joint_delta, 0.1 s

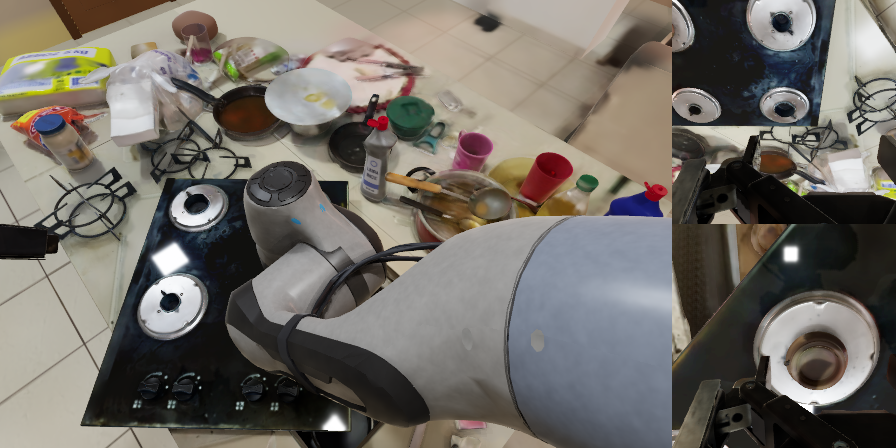R joints 46 13 0 -125 0 139 0, 390 70 128, 0 1 -100, -72 70 0, 88. L joints 3 -62 6 -159 1 125 7, 346 375 394, 46 -2 -89, 0 100 -2, 88. Camera 150 0 764, 54 2 -84, 4 -100 0

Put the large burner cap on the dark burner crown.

R500488500495500488500501
